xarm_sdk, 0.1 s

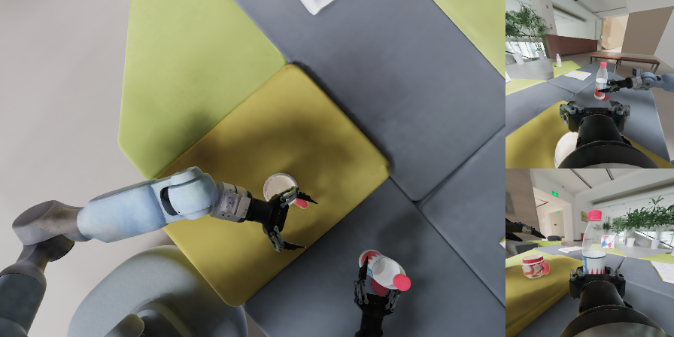R 596 -203 139, 82 55 -17, 56 -83 0, 65. L 530 -5 220, 46 -78 -42, -86 -51 1, 103. Camera 484 141 1059, 4 5 -100, 73 -68 0
right.set_servo_cartesian([596.2, -203.0, 139.0, 179.1, -80.1, 34.8])
right.set_gripper_position(534)
left.set_servo_cartesian([530.4, -5.2, 220.2, 179.1, -65.1, -58.6])
left.set_gripper_position(843)

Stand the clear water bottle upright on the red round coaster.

right.set_servo_cartesian([598.8, -234.0, 138.2, 178.5, -79.6, 30.8])
right.set_gripper_position(197)
left.set_servo_cartesian([530.3, -5.3, 220.4, 179.1, -65.1, -58.7])
left.set_gripper_position(850)
